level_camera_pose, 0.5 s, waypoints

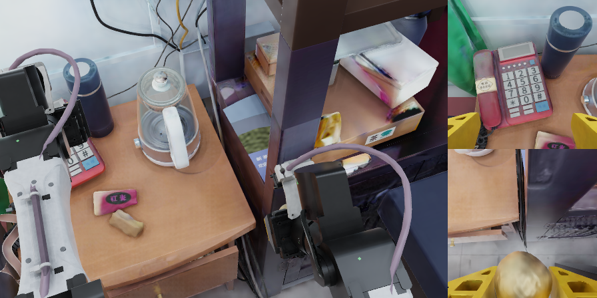R 103 720 349, -18 79 59, 96 0 30, 34. L -287 675 498, -26 68 69, 94 1 34, 69. Camera 916, 0 83 55, 100 0 0
R526680337482579559596500530034 L428669374474568569594501534069

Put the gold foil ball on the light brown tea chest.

R546665347481572567596498529032 L441686365455566559580501560065
